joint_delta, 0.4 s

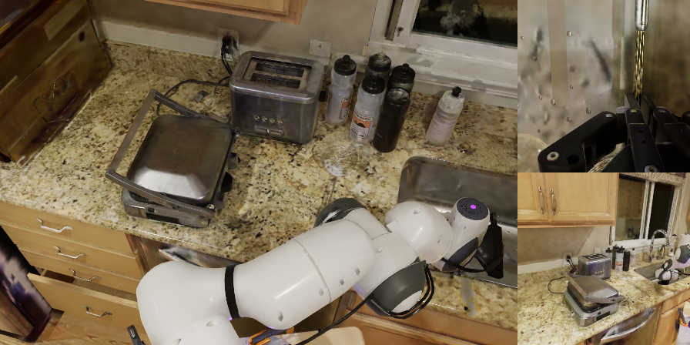R joints -67 84 3 -58 -12 152 -123, 312 -691 -159, 1 -19 -98, -92 39 -9, 8. Camera -251 -59 1046, 64 -8 -77, -13 -99 0

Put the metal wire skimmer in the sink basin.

R501536502546503491496492
